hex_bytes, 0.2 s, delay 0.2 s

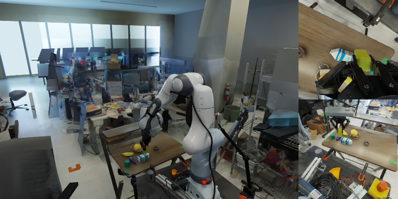R -28 790 1207, -3 100 -1, -50 -2 -86, 30. Camera 920, 0 31 95, 100 0 0

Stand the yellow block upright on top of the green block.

72A8A58358037F8846FFF
